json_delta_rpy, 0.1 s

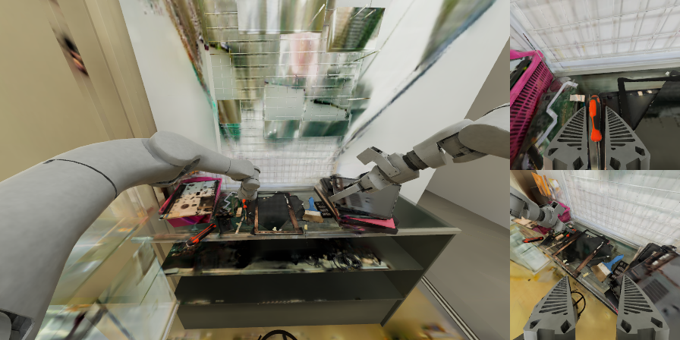R 553 -318 231, 50 40 -77, 61 -79 -1, 119. L 777 96 42, 60 15 -78, 5 -99 -15, 41. Base. Camera 52 26 572, 91 1 -41, 0 -100 -2

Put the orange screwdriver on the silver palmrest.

{"left": {"position": {"x": -0.1, "y": 0.1, "z": -1.4}, "grip": 0.35}}
